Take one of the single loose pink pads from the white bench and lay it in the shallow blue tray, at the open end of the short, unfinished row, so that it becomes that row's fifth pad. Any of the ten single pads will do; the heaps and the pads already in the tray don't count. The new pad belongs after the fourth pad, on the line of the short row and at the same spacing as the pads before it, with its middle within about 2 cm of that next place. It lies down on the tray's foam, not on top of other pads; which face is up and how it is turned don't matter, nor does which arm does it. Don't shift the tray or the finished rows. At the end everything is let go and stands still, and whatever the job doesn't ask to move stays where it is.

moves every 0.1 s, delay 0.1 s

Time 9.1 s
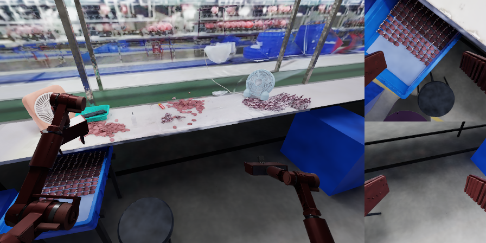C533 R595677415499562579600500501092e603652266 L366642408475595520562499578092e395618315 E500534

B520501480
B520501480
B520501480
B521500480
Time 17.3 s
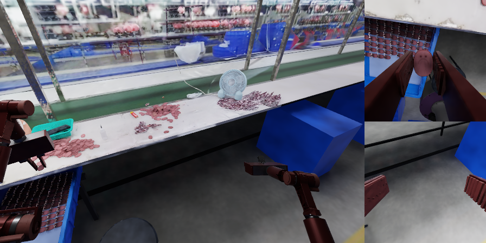C533 R595677415499562579600500501092e603652266 L343646381496600508585500553023e370621304 E500534

L499499498
hold
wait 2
L497510498500501499500e497504495
L490535491500505499500e492515480
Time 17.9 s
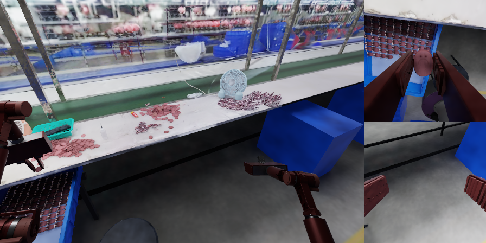C533 R595677415499562579600500501092e603652266 L343647380496600508586500552023e369623301 E500534

L481566480499509499500e485528459
L473590464499511499500e479535440
L468600450499512500500e476534426
L465600438499512500500e474527419
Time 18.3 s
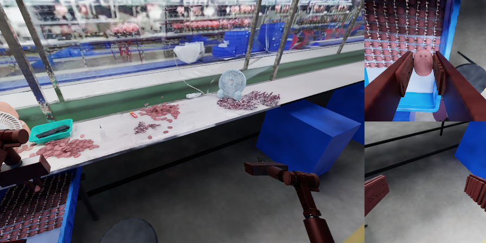C533 R595677415499562579600500501092e603652266 L334675370498600508592499539023e363633284 E500534

L465589432499511500500e475517419
L467572433499509501500e478508427
L474552444499507502500e483502442
L484530464499504501500e490499464
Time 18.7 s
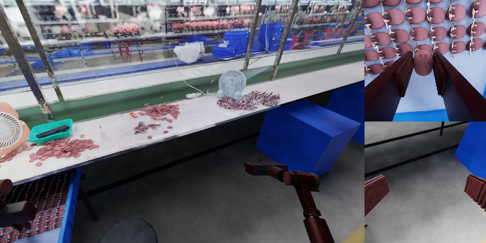C533 R595677415499562579600500501092e603652266 L321709344499600508597500524023e353640254 E500534

L493511485e496499485
L498502497
hold
hold
